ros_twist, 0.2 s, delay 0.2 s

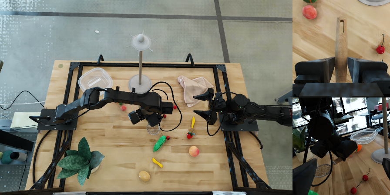R 28 -217 200, 13 99 -5, 96 -13 -24, 80. L 24 30 75, 16 12 -98, 50 -87 -3, 23. Camera -313 52 1052, 40 -3 -91, 0 -100 3

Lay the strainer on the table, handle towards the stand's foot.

right_twist: {linear: {x: 0.000, y: 0.000, z: 0.000}, angular: {x: 0.00, y: 0.00, z: 0.00}}
right_gripper: {position: 0.080}
left_twist: {linear: {x: 0.017, y: -0.007, z: -0.040}, angular: {x: 0.01, y: 0.04, z: -0.34}}
left_gripper: {position: 0.000}
